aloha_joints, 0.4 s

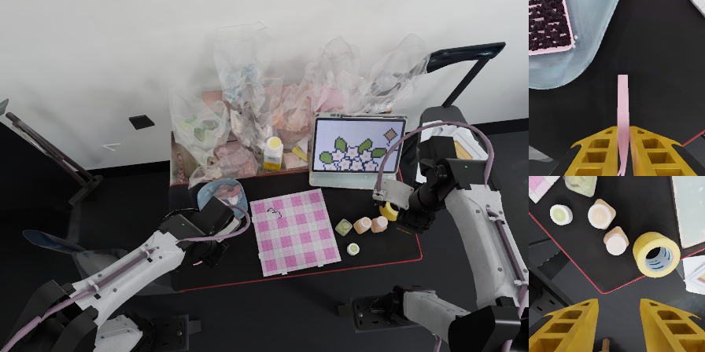R joints -9 76 63 -77 1 -68, 206 -342 147, 1 -1 -100, 87 -50 1, 35. L joints -43 87 49 -45 0 1, 194 130 45, 9 -7 -99, -69 -72 -1, 8. Camera 29 0 882, 39 -2 -92, -9 -100 -1
[-0.759, 1.523, 0.851, -0.789, -0.001, 0.009, 0.09, -0.151, 1.320, 1.104, -1.351, 0.012, -1.191, 0.38]

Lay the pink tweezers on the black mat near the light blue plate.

[-0.743, 1.530, 0.771, -0.694, 0.004, 0.047, 0.00, -0.151, 1.320, 1.104, -1.351, 0.012, -1.191, 0.38]
